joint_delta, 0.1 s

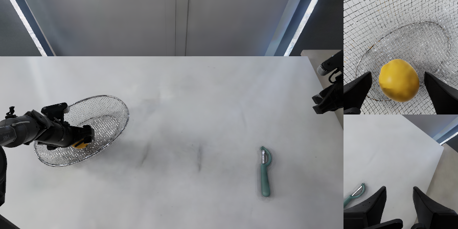R joints -14 85 -73 16 53 -57, 375 -357 245, 55 5 -83, 47 -84 26, 46. L joints 11 101 -47 -32 25 29, 344 338 43, 35 -11 -93, 12 -98 16, 90. Camera -22 32 714, 57 1 -82, 1 -100 0

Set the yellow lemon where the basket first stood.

R500500500500500500501 L495505499503493498501
